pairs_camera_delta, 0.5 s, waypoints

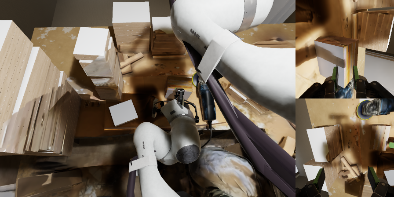R 156 -246 592, 4 6 100, -5 100 -5, 88. L 135 -24 770, 5 -55 84, 4 -83 -55, 33. Camera 822, 2 -38 -92

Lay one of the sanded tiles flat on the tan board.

R: position x=+7 y=-6 z=-18 rotation rx=+1.2 ry=+2.9 rz=+0.8 | L: position x=+19 y=-11 z=+26 rotation rx=+0.0 ry=-1.0 rz=+1.2 grip=-1
